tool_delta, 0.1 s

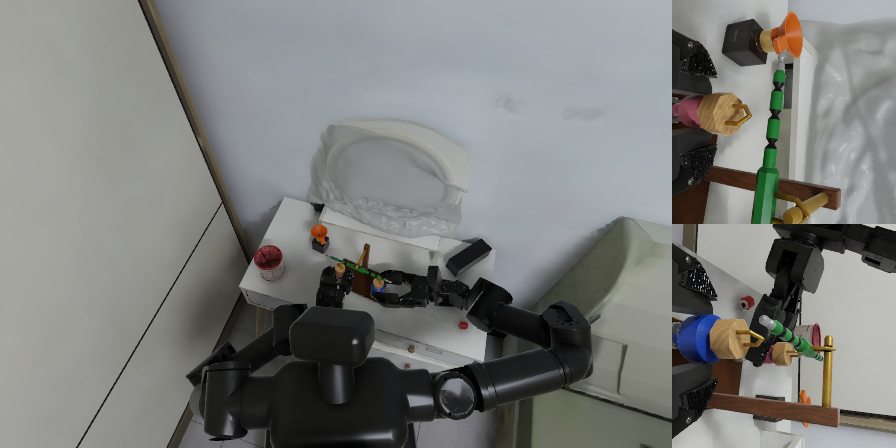R 110 1116 530, -95 24 22, 23 -1 97, 42. L -5 1115 586, 22 36 91, 97 -1 -23, 28. Camera 1175, -1 82 57, 100 2 0

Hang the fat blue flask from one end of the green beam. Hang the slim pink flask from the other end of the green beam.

R502492492484501505458 L504488500484499506472
